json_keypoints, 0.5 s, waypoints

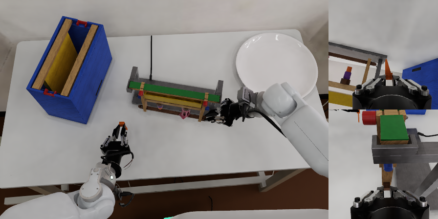R 525 -130 57, 14 61 -78, 98 -22 0, 16. L 487 160 94, 91 -11 -40, 4 98 -18, 16. Camera 108 26 1081, 40 -1 -91, -2 -100 0
{"right": {"points": [508.6, -202.7, 151.0, 508.1, -125.8, 57.1, 542.7, -133.7, 57.2]}, "left": {"points": [378.1, 173.3, 141.7, 488.0, 178.0, 90.4, 486.6, 142.4, 97.0]}}

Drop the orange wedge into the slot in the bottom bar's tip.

{"right": {"points": [508.6, -202.7, 151.0, 515.9, -127.6, 57.2, 535.4, -132.1, 57.3]}, "left": {"points": [412.5, 150.0, 143.3, 527.1, 139.1, 108.2, 523.8, 119.4, 109.2]}}
